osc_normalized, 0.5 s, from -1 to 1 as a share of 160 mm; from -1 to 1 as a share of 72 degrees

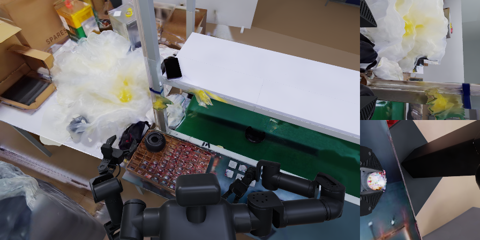R 127 -187 48, -43 43 -79, 71 70 0, 34. L 485 337 250, 93 -26 -26, -28 -96 -3, 108. Camera -156 47 1299, 57 -1 -82, -5 -100 -2

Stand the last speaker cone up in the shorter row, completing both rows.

[-0.031, -0.185, 0.184, -0.112, -0.221, 0.095, 0.63, 0.000, 0.000, 0.000, 0.000, 0.000, 0.000, -1.00]
